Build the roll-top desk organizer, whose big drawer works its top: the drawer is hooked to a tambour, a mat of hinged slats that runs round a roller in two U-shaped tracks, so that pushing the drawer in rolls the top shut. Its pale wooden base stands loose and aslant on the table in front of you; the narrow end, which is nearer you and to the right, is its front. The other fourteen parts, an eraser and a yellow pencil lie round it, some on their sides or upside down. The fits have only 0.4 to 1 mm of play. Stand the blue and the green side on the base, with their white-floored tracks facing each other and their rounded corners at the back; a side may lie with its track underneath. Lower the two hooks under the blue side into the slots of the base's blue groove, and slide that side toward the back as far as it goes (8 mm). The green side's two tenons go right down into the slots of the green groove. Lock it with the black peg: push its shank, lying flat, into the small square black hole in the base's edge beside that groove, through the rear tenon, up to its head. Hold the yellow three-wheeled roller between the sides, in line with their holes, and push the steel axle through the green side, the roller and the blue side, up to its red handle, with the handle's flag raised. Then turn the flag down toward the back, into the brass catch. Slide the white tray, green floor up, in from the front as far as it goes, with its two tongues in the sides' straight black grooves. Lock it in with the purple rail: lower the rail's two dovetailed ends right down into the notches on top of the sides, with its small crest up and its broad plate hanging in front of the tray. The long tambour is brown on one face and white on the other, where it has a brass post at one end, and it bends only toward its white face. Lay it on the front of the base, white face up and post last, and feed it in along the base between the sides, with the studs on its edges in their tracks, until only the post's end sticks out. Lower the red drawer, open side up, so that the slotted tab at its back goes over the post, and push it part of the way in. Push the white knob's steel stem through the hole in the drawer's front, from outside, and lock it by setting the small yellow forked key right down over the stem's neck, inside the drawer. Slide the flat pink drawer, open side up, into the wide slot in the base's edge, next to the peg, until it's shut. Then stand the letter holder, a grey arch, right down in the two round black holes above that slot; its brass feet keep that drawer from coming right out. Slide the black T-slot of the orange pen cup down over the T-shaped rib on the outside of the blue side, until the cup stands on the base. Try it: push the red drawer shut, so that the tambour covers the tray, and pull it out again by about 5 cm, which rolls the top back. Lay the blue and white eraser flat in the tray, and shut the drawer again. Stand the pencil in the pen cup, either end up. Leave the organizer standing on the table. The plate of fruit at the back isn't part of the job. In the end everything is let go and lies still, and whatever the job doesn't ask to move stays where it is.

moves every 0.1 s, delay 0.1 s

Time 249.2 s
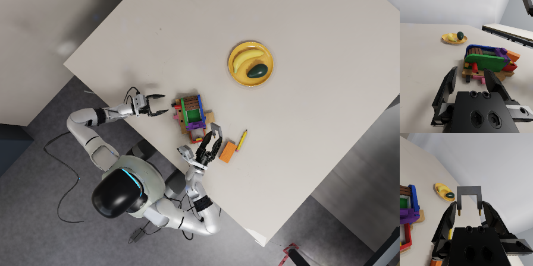C588 R513771260544491589555424465056e509772179 L466808296596519519520494402058e386776272

R485490505509498477490 L507478487481502489510
R484493507509498477490 L508475484480502488515
R485495507509498477490 L507472483479502488511
R485499509509498477490 L507471481479503488506
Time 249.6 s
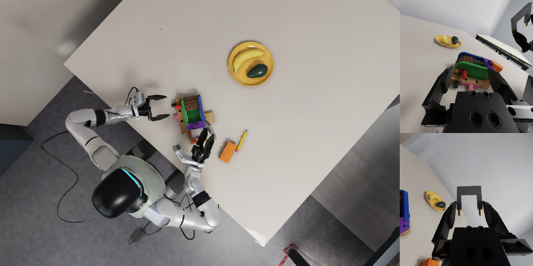C588 R506768263534468588532416457056e509775184 L468800291599510513515469406080e386774272

R484502510509498477490 L506469481480503488500
R484506513509498477490 L507469481480503488500
R484509514508498477490 L507469481480503487500
R486512514507498480490 L509470482479503487500
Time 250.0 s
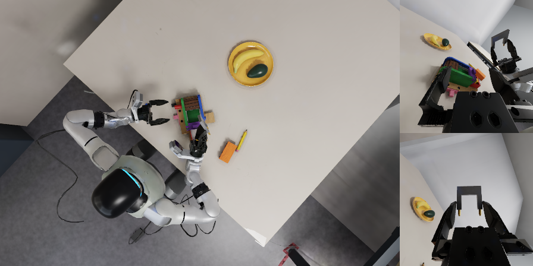C588 R500770268521452585511415449056e508779191 L470790284600499509507447416080e385772272

R488513513507498482490 L511471483479502488500
R492510509505498488490 L516473485480503488500
R496507505503499492490 L519477488482503490500
R498503501502500496490 L516485491486503493500
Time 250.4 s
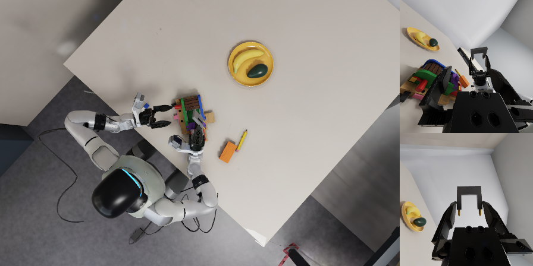C588 R497774272510445583499417444056e507782197 L476781280599486508496429429080e386775272

R498502501502500497490 L514492493490502496500e508520498
R498501501 L514495495493502498500e509520498
R498502502 L514494497496502498500
R498501501501499499490 L511495499498501499500
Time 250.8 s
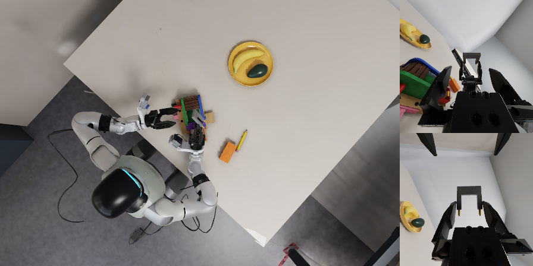C588 R497775272509444582497417444056e506782198 L481778278598482508492423436080e390781272

R498500501 L509497498497501499500
R498501501501499498490 L508498498
R498501501502500497490 L509500498
R498502502502500497490 L509500498
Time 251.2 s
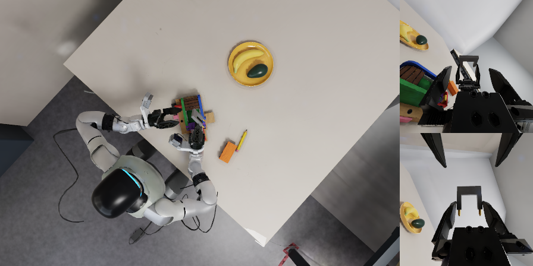C588 R496775273508443582496418443056e506782198 L483777279598481509491423437080e392784273

R498501501 L508500498e507511498
L505501498e504509497
L502499498
L501499498
